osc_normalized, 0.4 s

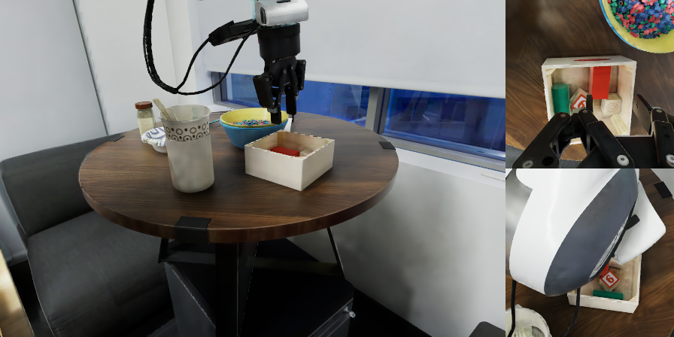R 601 -133 112, 14 1 -99, 99 8 14, 52. Camera 146 -492 256, 65 64 -41, 70 -72 -3

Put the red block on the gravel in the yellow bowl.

[-0.014, 0.008, -0.156, 0.002, 0.014, -0.051, -0.18]
